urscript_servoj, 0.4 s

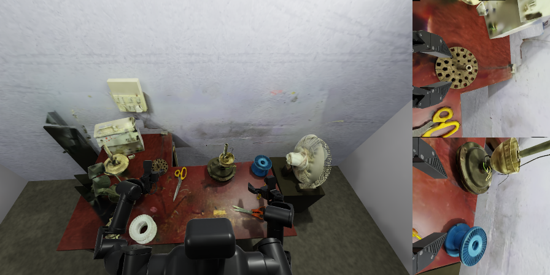R joints 5 -14 -22 -138 11 73 49, 478 -348 121, 78 21 -59, 26 -97 0, 108. L joints -22 41 -5 -107 71 67 37, 586 318 92, 70 3 -71, 0 -100 -4, 54. Camera -41 23 1160, 66 -4 -75, -4 -100 3
servoj([0.0897, -0.2480, -0.3759, -2.4151, 0.1943, 1.2788, 0.8470]) # right
rq_move(0) # right
servoj([-0.3809, 0.7089, -0.0918, -1.8646, 1.2430, 1.1679, 0.6543]) # left
rq_move(128) # left

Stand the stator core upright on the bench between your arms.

servoj([-0.4820, 0.6908, -0.1956, -1.7337, 1.1301, 1.1181, 0.5618]) # left
rq_move(160) # left
